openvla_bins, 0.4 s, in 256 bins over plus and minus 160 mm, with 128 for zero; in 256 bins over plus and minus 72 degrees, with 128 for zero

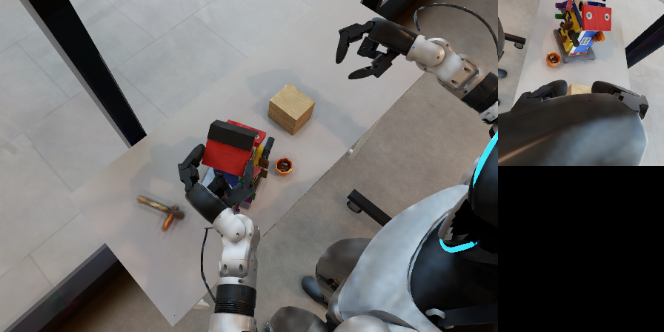R 190 -194 635, -70 59 41, -67 -73 -10, 29, tips -21 68 129, -21 103 123, -51 43 53. L -45 -18 580, 33 -93 15, -93 -29 21, 83, tips 23 29 128, 23 121 127, 47 33 51. Camera 719, 0 -41 -91

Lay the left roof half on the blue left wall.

128 128 128 128 128 128 89 128 128 128 128 128 128 128 128 128 128 128 128 128 128 128 146 128 128 128 128 128 128 128 128 128
